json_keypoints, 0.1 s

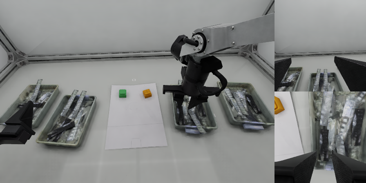R 312 -184 76, 0 -1 -100, -12 -99 1, 31. L 240 284 206, 100 -5 0, -5 -100 1, 88. Camera 35 -21 456, 69 0 -73, -3 -100 -3
{"right": {"points": [312.8, -183.0, 196.0, 315.4, -158.5, 75.9, 309.4, -208.9, 76.2]}, "left": {"points": [120.6, 290.8, 205.2, 237.5, 230.3, 206.1, 243.4, 338.2, 205.2]}}

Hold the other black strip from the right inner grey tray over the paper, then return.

{"right": {"points": [312.0, -181.8, 197.4, 315.2, -157.1, 77.3, 309.2, -207.4, 77.5]}, "left": {"points": [120.6, 290.8, 205.1, 237.5, 230.3, 206.3, 243.4, 338.2, 205.4]}}
